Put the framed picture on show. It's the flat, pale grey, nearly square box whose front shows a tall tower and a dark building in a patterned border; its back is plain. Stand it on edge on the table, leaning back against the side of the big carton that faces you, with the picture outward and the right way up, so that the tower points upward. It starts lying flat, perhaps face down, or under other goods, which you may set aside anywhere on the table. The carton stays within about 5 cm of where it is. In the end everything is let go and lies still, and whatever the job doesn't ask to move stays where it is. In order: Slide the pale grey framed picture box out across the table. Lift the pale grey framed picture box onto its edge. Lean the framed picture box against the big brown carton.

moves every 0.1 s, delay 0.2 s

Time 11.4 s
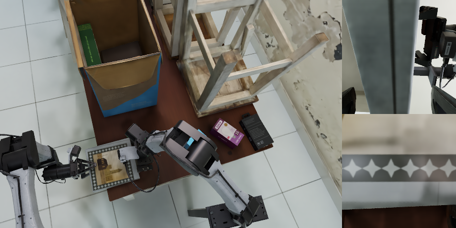C567 R488766308472595491473501596098 L446765298598508519507400503076

R512490504500500500478 L500497499500500500460
R519480505500500500488 L500496500500500500460
R525469505 L500496501501500501463
R524455507 L500496501501500501473
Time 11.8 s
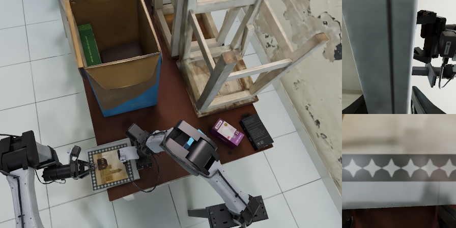C567 R488767307472596491473501596077 L446764297598508519507400503032

R516444510501500503500 L500498500500501500478
R511440508502499504500 L499499500500501500478
R514444503500499504500 L499499500500501500478
R519448498498499506500 L500482500
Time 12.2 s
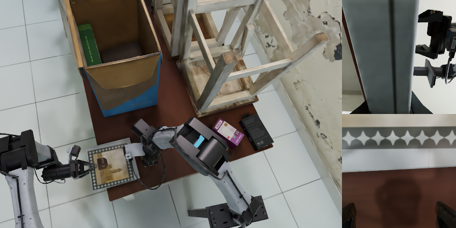C567 R494757310472596491474501596077 L446763297598508519508400502023

R521451497497500509500 L500465500501501501490
R519457496497500511500 L501452501506502502490
R514463496497500513500 L502448504511502504490
R509469496498499513500 L503457505513503504490
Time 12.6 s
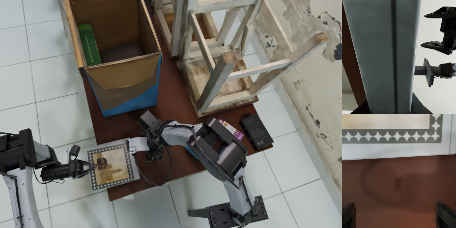C567 R498744312467594492475499597077 L446757297598508519508400502022

R507470496498499515500 L506463503517503505490
R506468498499499518500 L508467501519504506490
R504464500500499521500 L508467501523505507490
R501461503501499523500 L507466503526505508490
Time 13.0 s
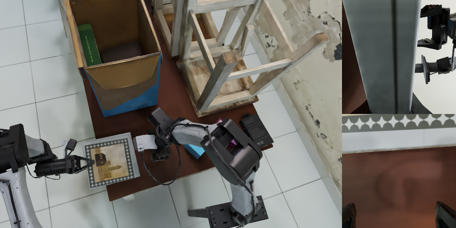C567 R502738310460591489476502597077 L447743298598511517513402488022

R499459504502499524500 L506467506529505508490
R498459504502499524500 L506468504529504507490
R499459502502498524500 L507468505528504507490
R499459502502498524500 L507468505528504507490
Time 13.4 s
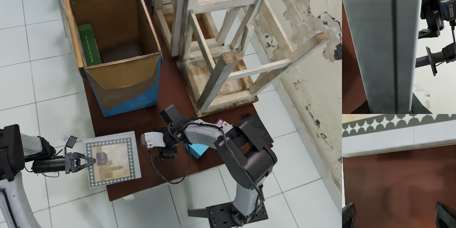C567 R505731310447584487479502598077 L450732298598516514520409464022

R500459501502498524500 L507467506529504507490
R500458501503498524500 L506467508529504507490
R500458500503498524500 L506467507529504506490
R500457500503498524500 L507467507529504506490
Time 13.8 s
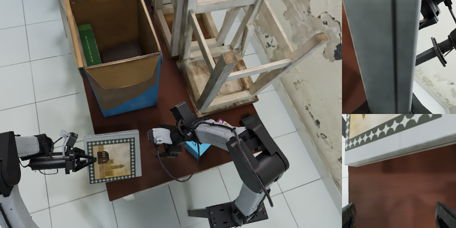C567 R507723311432572486480501598077 L453720298597522513526426438022

R501457500503497525500 L507466507530504505490
R501456499503497525500 L508464508530505505490
R502456499503497524500 L507463509530505505490
R502456497503497524500 L507462509530505505490
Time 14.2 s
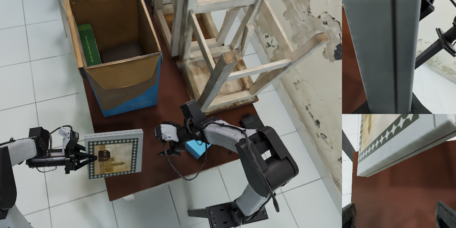C567 R507717312422561485481500598077 L455712298595527514528444422022

R502455497503497524500 L508462507530505504490
R503456497502498524500 L508461507531506504490
R504455497501498524500 L509460508531506504490
R504455496501498524500 L509459508531506505490
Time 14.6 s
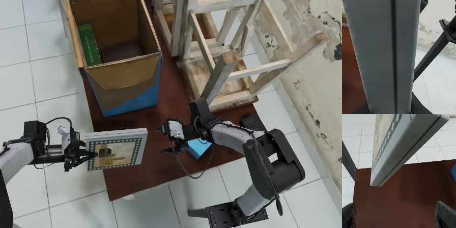C567 R508708312412545484481497598077 L457700299593532517526471408022

R504454496501497523500 L508461508529506504490
R504454496502497523500 L507464508527506504490
R504458496502497520500 L505475508520504501490
R505463495503497517500 L503482509515503500490
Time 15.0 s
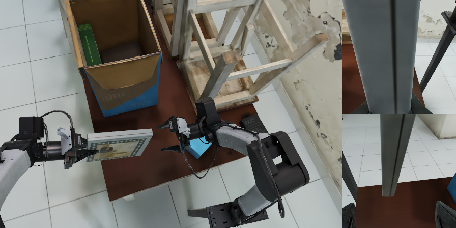C567 R509701312406531484482498598077 L460691300592535519523493403022

R504467496504497514500 L501486509511502498490
R504472496505498511500 L501488509510502498490
R505477496505498509500 L501487509510502497490
R505481495505499507500 L501487509510502497490
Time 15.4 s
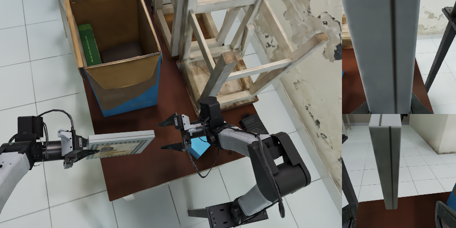C567 R509696312403519483482498598077 L460689299591536520521500402022

R505483495505499506500 L501487508509502497490
R505485494504499505500 L502488507507502497490
R505485495505499505500 L502489505505502497490
R505487496504499504500 L501491504503501497490
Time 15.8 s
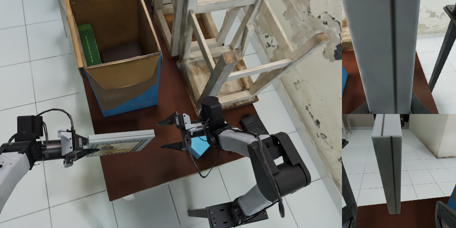C567 R509694312403516483482497598077 L460688301591535521521505402022

R503491498503499503500 L501495501
R501496499
hold
hold
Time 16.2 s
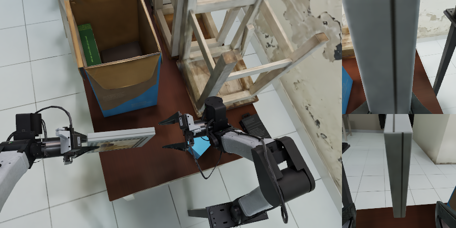C567 R510690312402513482481492598077 L461685302592532521520509402022

R500502500
hold
hold
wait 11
R488503499
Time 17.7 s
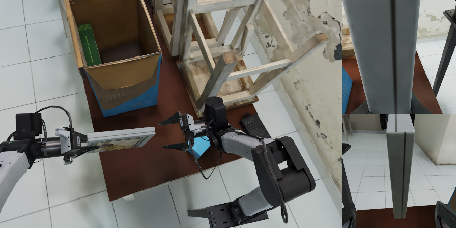C567 R510690311402512482481492598077 L461685302592532521520508402022

R476503499
R478503501
R474505501
R476505504
R474505503
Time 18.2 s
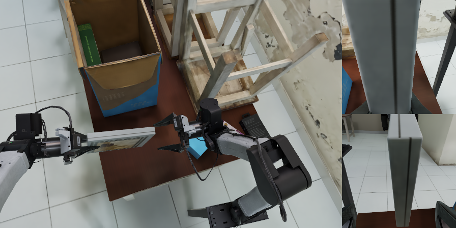C567 R505690310403512480479493598077 L461685302592532521520508402022

R476503503
R480501506502503502500
R483500507503503502500
R484499507503503502500
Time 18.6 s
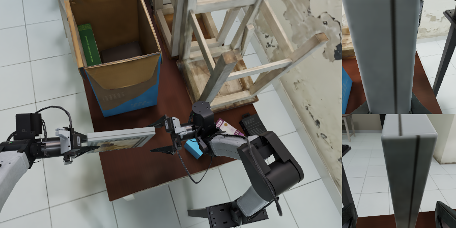C567 R499692308403513480479495598077 L461685302592532521520508402022

R484498506503502502500
R484498506503502502500
R484499507503502502500
R485498508503502502500
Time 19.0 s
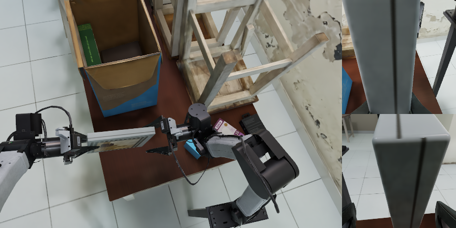C567 R496693308403513481480496598077 L461685302592532521520508402022

R488496509504502502500
R490495509504502502500
R491495509504502502500
R491495508504501502500
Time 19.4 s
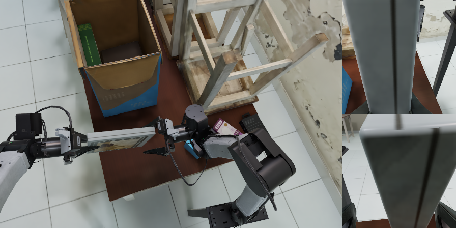C567 R494693308403513481480497598077 L461685302592532521520508402022

R491495508504501502500
R493496506504501502500
R496499503
R499500502
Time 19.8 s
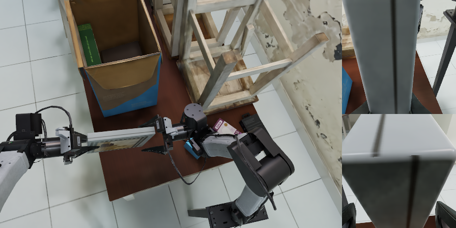C567 R492692309402513482481493598077 L461685302592532521520508402022

hold
hold
hold
R500500500499500500460
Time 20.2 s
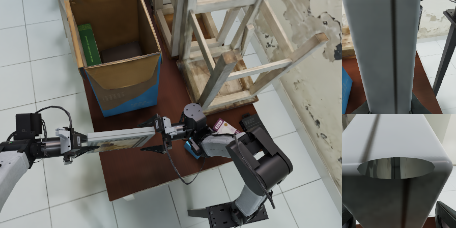C567 R492692310402512483482492598077 L461685302592532521520508402022

R500500500499500500460
R500500500499500500460
R500500500500500500462
R500500500500500500472
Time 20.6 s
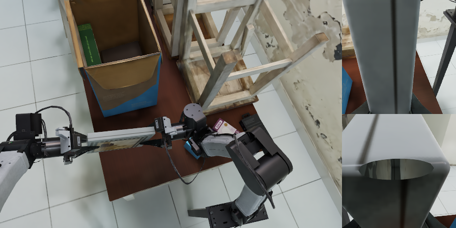C567 R492692310402512483482493598033 L461685302592532521520508402022

R500500499500499500478
R500500499500500500479
R500500499500500500479
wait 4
L500501500500500500538
L500501500500500500538
L500501500500500501529
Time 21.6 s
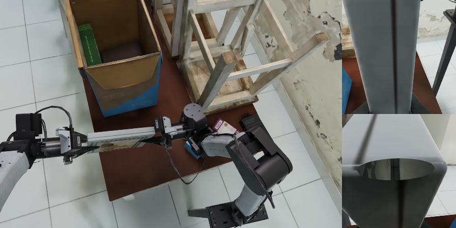C567 R492692310402512483482493598021 L461685302592532521520508402025

R501498499 L499502501
R501498498 L499503501
R501498498 L499503501
R501498498 L485498498
R501498498 L471493495
R501498498 L473492495
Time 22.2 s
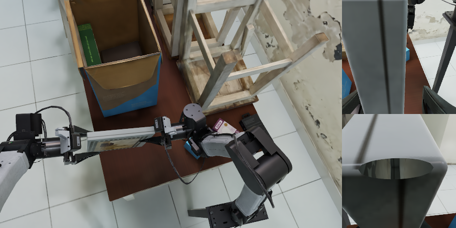C567 R492693310402513484483493598022 L461685301593531521519508402058

R501498499 L469494494497499500500
R501498499 L468497488494500499500
R501499499 L463495488493499499500
R500502501502499496490 L457495493491494500500
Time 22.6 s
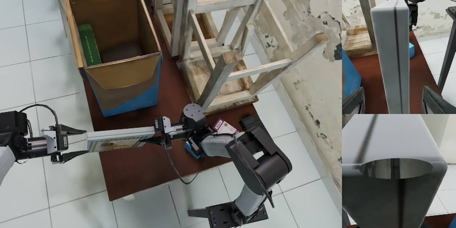C567 R492693310402513484483493598022 L452681302591532524521513403058

R499505503503500491490 L459498495488491501500
R498504505505501490490 L466502497487491502500
R495499510509502487490 L464505501485489502500
R494499513512502484490 L461506504484487503500
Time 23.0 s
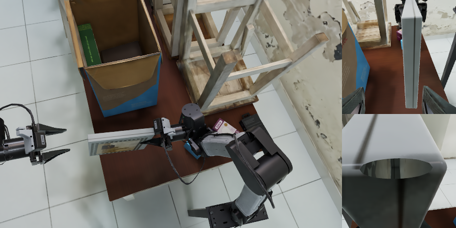C567 R492696309403518482482498598022 L438678302589533532530511405058

R495500512511502485490 L466507504484488502500
R497504511511502482490 L464508506483486501500
R499508509511502480490 L461509507482484501500
R498504508510502482490 L463509508484486501500
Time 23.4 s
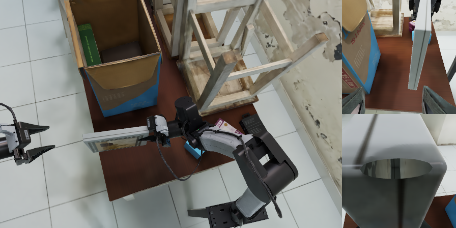C567 R491698312407533486483494598022 L427678304583539541541507409058

R498502510512502481490 L462509509485485502500
R498502511512502479490 L462510510486486502500
R498501514513502476490 L471510508488489501500
R498502515514502474490 L480510506491493501500
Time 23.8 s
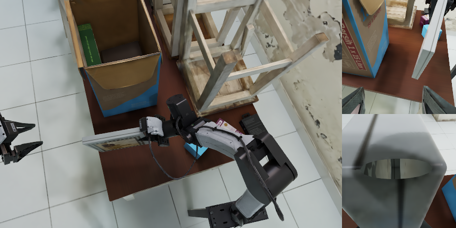C567 R490703314415552490484492598022 L417677306576545548554499416058

R500506514513502473490 L489510503492496500500
R502513513512503471490 L492510502493497500500
R504519513510503470490 L492509502494498500500
R505524514509504468490 L493508502495498500500
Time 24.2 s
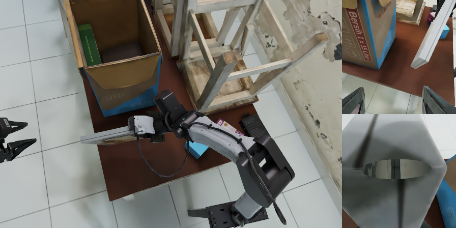C567 R488702318429570500483483597022 L413678307572548550559496419058

R507524515509504468490 L494507502496499500500
R508520516510504468490 L496504500
R508518516511504468490 L497501500
R509517516511504467490
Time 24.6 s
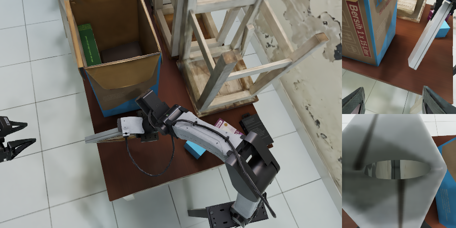C567 R486707321450586508481480596022 L411680308571550549560493420058

R510518515511505467490
R513518515511505466490 L501500499
R516518515510507465490 L501500499
R517517515510507465490 L502500498
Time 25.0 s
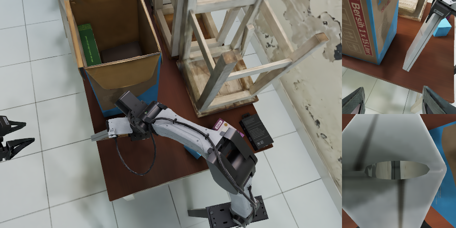C567 R483711324474595518477476594022 L410680308571550549560493421058

R519517516511507464490 L502500498
R521517516511507463490 L502499498
R523517515509506469490 L501499499
R526514513507505475490
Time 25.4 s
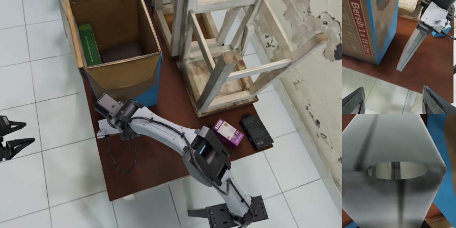C567 R480717329498596526474474593022 L410680308571550549560492421058

R529511510504504479490
R526507511504503482490
R521506512504502485490
R521507511504501485490
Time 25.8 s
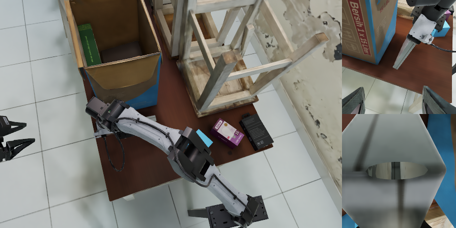C567 R480722332512595530474474593022 L411680307571550549560492421058

R521508510503501485490
R520508510503501485490
R521507509503501486490
R523505507503501486490
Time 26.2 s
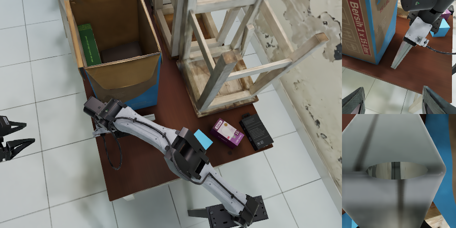C567 R479723334514594531474473593022 L411680307571550549560492421058

R525503505503501486490
R524502506503501487490
R523502505503501487490
R523502505503501488490
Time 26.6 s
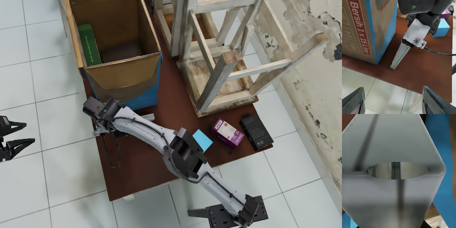C567 R479724334516594532473473593022 L411680307571550549560492421058

R523502505502501488490
R521502505502501489490
R518502504501501490490
R513500503501500493490
